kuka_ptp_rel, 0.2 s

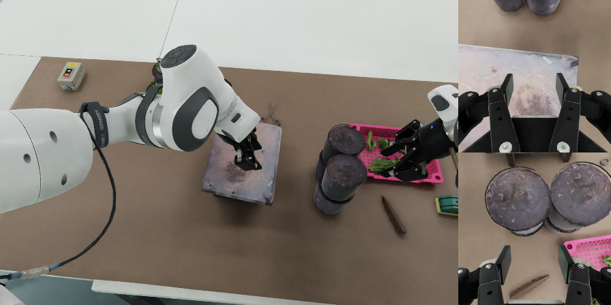R joints 22 -31 -21 -144 17 121 -83, 415 -314 216, 8 43 -90, 98 -18 0, 56. L joints -31 -3 -13 -124 -30 136 67, 425 -17 186, 1 -44 -90, -100 -3 0, 55. Camera -10 5 864, 54 6 -84, 9 -100 -1

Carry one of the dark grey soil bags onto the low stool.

R: PTP_REL {A1 0.40, A2 0.03, A3 -0.56, A4 -0.14, A5 0.51, A6 -0.19, A7 -1.08}
R: GRIP(56.3)
L: PTP_REL {A1 -0.14, A2 0.53, A3 -0.20, A4 0.30, A5 -0.92, A6 0.19, A7 1.41}
L: GRIP(56.2)
